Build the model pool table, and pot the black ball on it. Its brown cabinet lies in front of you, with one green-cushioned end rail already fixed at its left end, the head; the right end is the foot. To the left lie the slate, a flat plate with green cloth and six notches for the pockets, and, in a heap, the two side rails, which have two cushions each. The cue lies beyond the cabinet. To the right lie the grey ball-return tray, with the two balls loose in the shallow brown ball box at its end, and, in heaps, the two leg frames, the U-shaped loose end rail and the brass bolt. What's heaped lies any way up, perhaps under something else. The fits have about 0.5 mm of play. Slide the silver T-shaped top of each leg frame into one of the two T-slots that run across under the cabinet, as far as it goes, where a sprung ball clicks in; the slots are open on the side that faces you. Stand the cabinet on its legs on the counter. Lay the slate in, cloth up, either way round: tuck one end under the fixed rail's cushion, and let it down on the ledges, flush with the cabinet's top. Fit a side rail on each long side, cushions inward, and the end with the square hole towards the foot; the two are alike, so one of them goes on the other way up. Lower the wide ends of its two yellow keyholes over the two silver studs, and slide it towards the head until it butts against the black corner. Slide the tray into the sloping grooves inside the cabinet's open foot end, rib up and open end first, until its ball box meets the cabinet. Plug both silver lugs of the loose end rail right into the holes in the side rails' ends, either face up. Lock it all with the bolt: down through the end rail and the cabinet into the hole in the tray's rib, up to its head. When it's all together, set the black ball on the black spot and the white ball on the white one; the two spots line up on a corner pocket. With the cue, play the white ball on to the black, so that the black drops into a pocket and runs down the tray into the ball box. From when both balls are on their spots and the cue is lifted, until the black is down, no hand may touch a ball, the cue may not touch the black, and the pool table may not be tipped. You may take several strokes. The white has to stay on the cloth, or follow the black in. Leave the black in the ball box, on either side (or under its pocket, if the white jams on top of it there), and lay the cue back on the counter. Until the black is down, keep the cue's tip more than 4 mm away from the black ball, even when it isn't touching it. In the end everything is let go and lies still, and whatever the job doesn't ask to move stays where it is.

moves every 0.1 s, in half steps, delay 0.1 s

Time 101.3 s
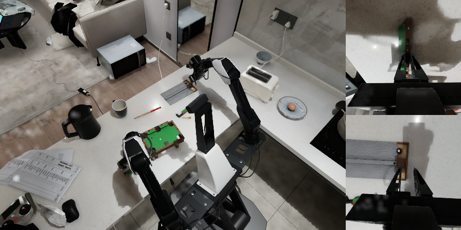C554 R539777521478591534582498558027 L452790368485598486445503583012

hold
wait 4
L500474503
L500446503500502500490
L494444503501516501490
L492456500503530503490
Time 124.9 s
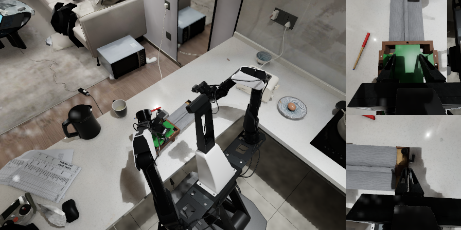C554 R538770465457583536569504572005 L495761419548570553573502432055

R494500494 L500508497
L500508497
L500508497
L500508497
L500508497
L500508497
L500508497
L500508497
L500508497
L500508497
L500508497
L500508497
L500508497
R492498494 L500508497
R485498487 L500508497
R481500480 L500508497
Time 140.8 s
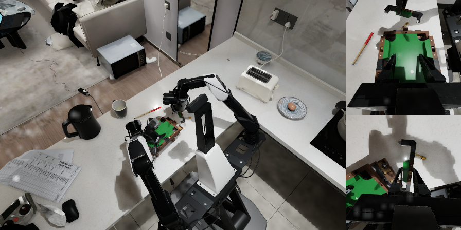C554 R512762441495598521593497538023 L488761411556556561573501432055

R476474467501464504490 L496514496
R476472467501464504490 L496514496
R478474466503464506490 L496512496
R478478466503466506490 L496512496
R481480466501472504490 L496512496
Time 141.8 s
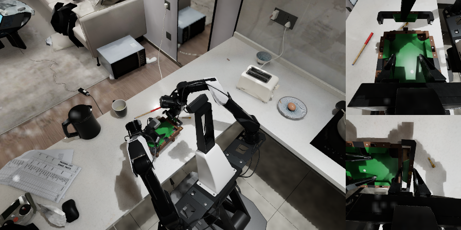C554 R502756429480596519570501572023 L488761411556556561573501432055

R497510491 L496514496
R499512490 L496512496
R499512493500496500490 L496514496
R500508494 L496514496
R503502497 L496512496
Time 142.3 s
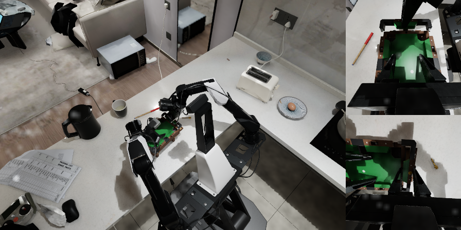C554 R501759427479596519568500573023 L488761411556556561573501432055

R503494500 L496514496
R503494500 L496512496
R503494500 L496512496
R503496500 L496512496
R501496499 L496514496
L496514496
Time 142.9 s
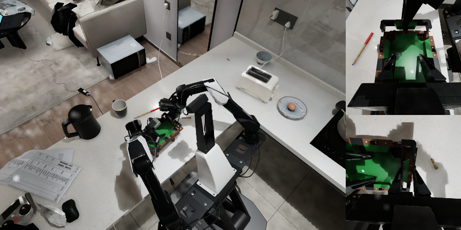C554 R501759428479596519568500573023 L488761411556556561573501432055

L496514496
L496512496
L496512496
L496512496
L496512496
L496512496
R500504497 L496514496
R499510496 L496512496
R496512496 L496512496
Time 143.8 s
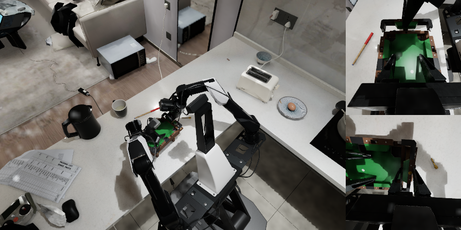C554 R501759427479596519568500574023 L488761411556556561573501432055

R496512496 L496512496
R497508497 L496512496
R499506499 L496514496
L496514496
L496512496
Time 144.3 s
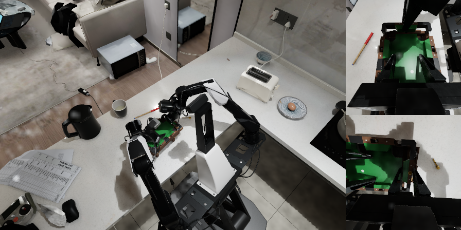C554 R501760427479596519568500574023 L488761411556556561573501432055

L496512496
L496514496
L496514496
L496512496
L496514496
L496514496
L496512496
L496514496
L496514496
R497500497 L496512496
R493504493 L496512496
R493504490 L496512496
R493502490 L496514496
R493504490 L496514496
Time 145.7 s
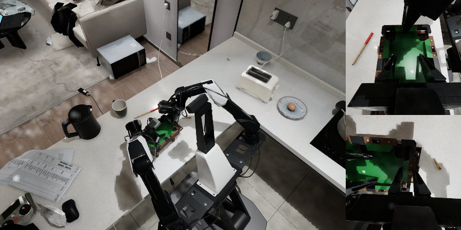C554 R500761425479596519568500574023 L488761411556556561573501432055

R493504490 L496512496
R492502489 L496512496
R490504487 L496514496
R492502489 L496512496
R496504493 L496512496
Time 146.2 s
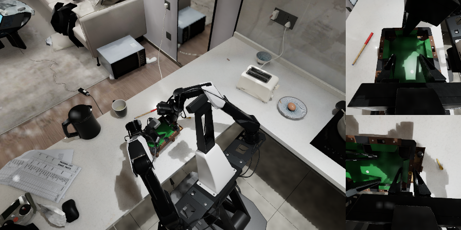C554 R498761424479596519568500574023 L488761411556556561573501432055

R497504494 L496512496
R497502494 L496514496
R496502496 L496514496
R497502494 L496512496
R497502494 L496512496
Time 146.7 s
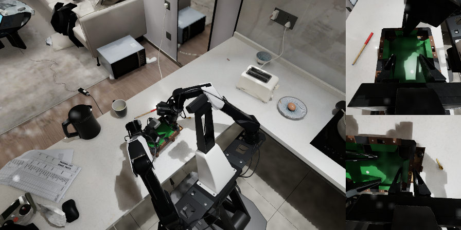C554 R498761424479596520568499573023 L488761411556556561573501432055

R499502496 L496514496
R499502496 L496512496
R497502497 L496512496
R496500496 L496514496
R497500497 L497512497
R499502496 L497512497
R497502497 L496512496
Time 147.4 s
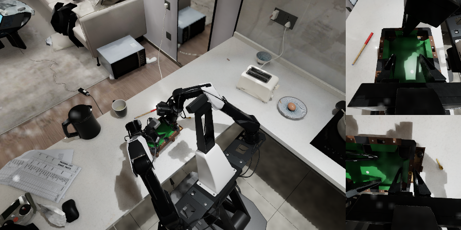C554 R498761424479596520568499573023 L488761411556556561573501432055

R497500497 L496512496
L497512497
L497514497
L497514497
L497512497
R499500499500500500514 L497514497
R500500500500500500512 L497514497
R501502499500500500510 L497512497
R506498506 L497512497
R508474509501500507500 L493492493
R511450511501498516500 L489472489
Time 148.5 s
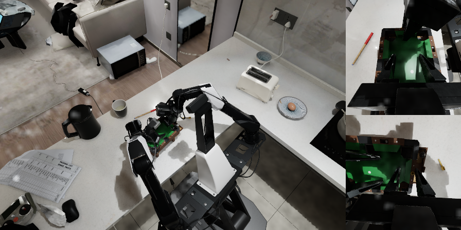C554 R497761422477596519568501574034 L488761411556556561573501432055

R532448533501488513500 L486462486499498501500
R549456559501480507500 L485450487504496499500
R550474560501486501500 L489448494508496500500
R550496563504486499500 L478444477511488500487
R554514556504478499500 L468446458514482497487
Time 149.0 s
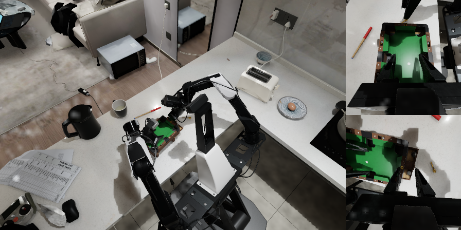C554 R504755429468594514553506584034 L484758406553560560576498435051

R552518547503486497500 L471452459513484499491
R550518549503490497500 L472456457513484499500
R546524545504482499500 L471458450514480497500
R552532545504482499500 L467458443514478497500
R553534546504484499500 L466456441516478499500
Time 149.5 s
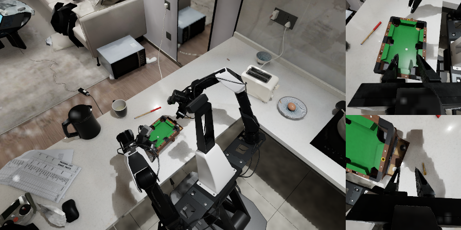C554 R513763437467594508536504593034 L477753393543556571586498449042

R556536546504482499500 L466460439516476499500
R553534543503484497500 L468462442514478500500
R557536545503484497500 L471462442514478503500
R559538546504482499500 L470462440516476502500
R557534542506486497500 L474464447514478503500
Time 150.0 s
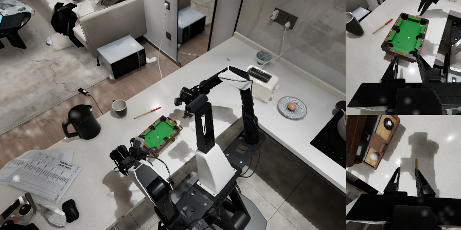C554 R524772445466594502516504599034 L469749378529551581594498467042

R549528536504488499500 L475468452513478504500
R541524530504490499500 L479468456514480503500
R539520529504494499500 L484470460513482504500
R532514522503494497500 L486472471510486504500
R521506516 L490474479510490504500
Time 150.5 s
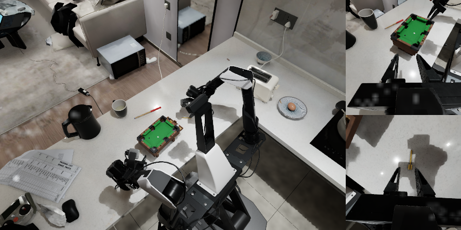C554 R532779450466594500504502600034 L464747367515547587599498484042

R513500510 L493476482510492504500
R508498506 L495478483508492506500
R510498507 L496476487508494506500
R508496509 L497476489508496506500
R508496506 L499478490508496506500
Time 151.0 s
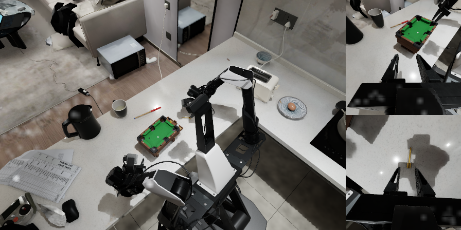C554 R532779450466594500504502600034 L462746363508544589600498492042

R507498504 L499478490508496506500
R506500503 L499478493507498504500
R504500501 L499480499506500506500
L503480503506502506500
L503480506507504507500
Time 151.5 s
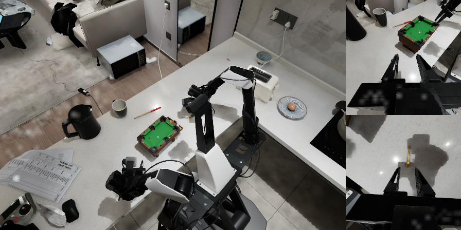C554 R533779451466594501505501600034 L461745360504544590600497497042

L503480506507504507500
L504480504506504506500
L506480506506504506500
L501486504504502504500
L501490504
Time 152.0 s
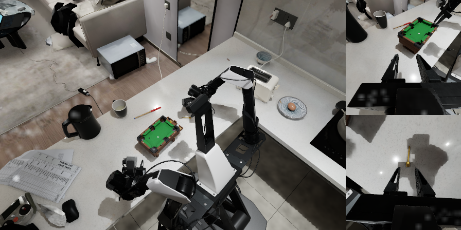C554 R533779451466594501505501600034 L461744361504542591600500496042

L501496501
L501496501
hold
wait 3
R497516503
R494528503
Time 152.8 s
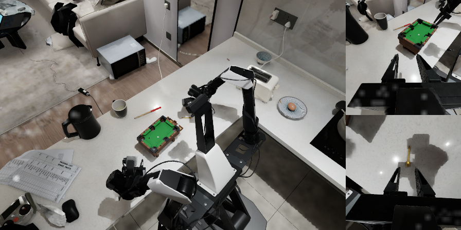C554 R533779451466594501505501600034 L461743361504542591600500496042

R496534501
R497532500
R497526500499502499500
R496522501
R499518501
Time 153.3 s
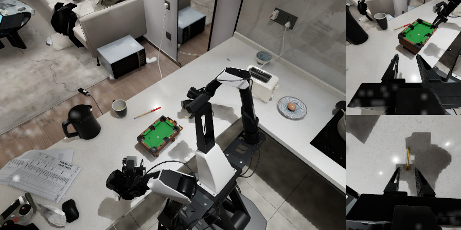C554 R531785451466594501506501600034 L461743361504542591600500495042

R497516500
R497516500
R496518499
R499514499
R499510499500500500466
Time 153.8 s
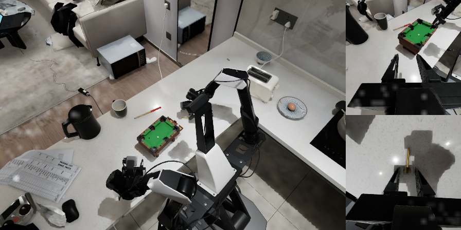C554 R531788452467594501506501600034 L461743361504542591600500495042

R500504500500500500466
R499502499500500500479
R500502497500500500489
R500502500500500500489
R500502500500500500489
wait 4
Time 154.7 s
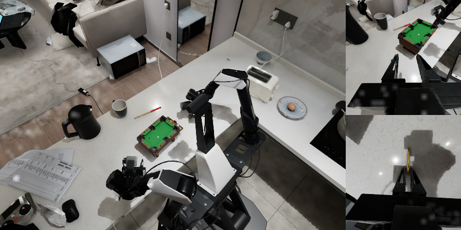C554 R531788452466594502506500600011 L461743361504542591600500495042

hold
R500476497
R499448496
R492440489490510501490
R476440487482520507490
R476462481476524504490
R479476481475524500490
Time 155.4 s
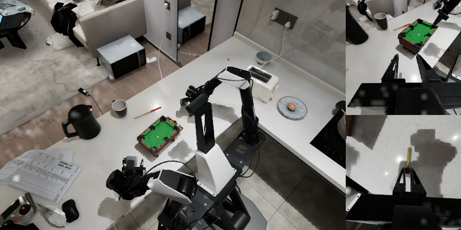C554 R530779449468594495519512597011 L461743361504542591600500495042

R476480481475522500490
R476480481473522498490
R475478483475524500490
R473478484476524498490
R473476484476524498490
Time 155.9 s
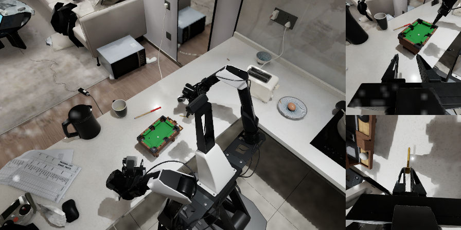C554 R525775444467592480540533586011 L461743361504542591600500495042

R473474484475524497490
R473474484475524497490
R473474484475522497490
R475472485476522495490
R475472485476524495490
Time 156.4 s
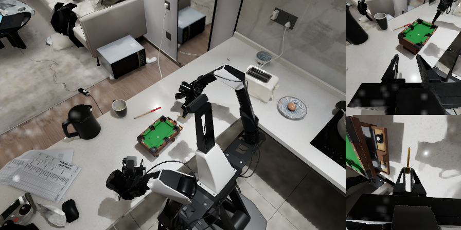C554 R519770440466588467559547565011 L461743361504542591600500495042

R475470485476522495490
R478470486475522494490
R478468488475522494490
R479468487475522494490
R480468491476522493490
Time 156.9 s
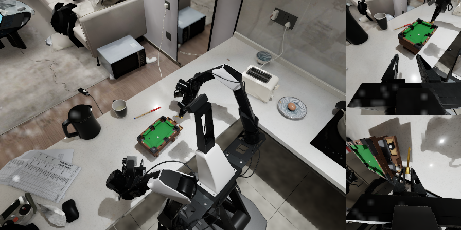C554 R514764436464582455574555539011 L461743361504542591600500495042

R482470495475522491490
R480468491475522491490
R480468486475524491490
R483466488475520491490
R485466496473518490490
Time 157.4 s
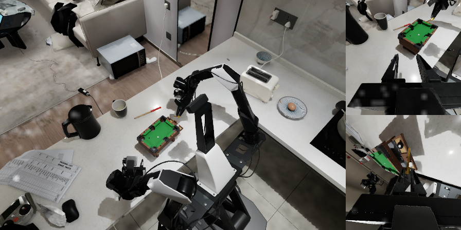C554 R510758433461574445585552510012 L461743361504542591600500495042

R485466493475520488490
R485468487475520488490
R486466488475518488490
R486466494473516487490
R486468491473516487490
